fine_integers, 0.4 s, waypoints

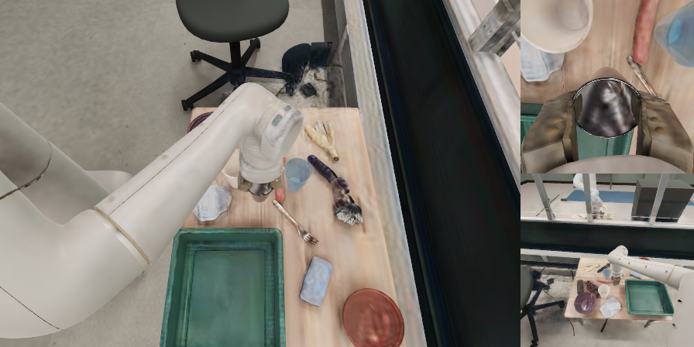R 561 -69 146, -1 -1 -100, 100 0 -1, 87. Camera 535 -361 792, 4 45 -89, 100 -7 1
56082,-6864,14575,22234,22187,-139,8742

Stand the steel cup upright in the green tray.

50301,-13164,15579,25979,17703,2,4687
